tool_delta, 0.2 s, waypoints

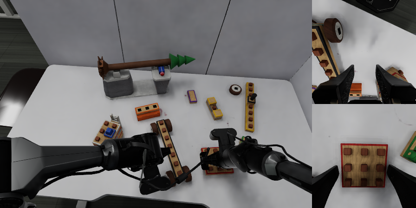R 216 667 229, -1 96 26, 100 0 7, 99. L -34 610 208, -7 97 23, -96 0 -29, 45. Camera 697, 0 82 57, 100 0 0

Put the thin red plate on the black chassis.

R500502508500500501501 L500500500500500500501
